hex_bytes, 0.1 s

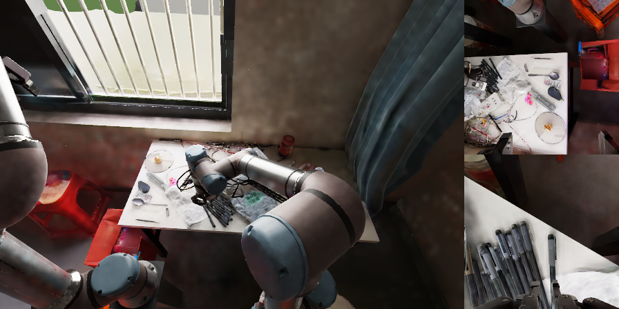R -79 854 413, 11 98 -17, -89 2 -46, 14. L -590 371 510, 34 94 4, -94 34 5, 88. Camera 938, 2 77 64, 100 -3 0

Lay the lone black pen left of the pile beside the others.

7FF80680B8018047EDD61800800800800800800000
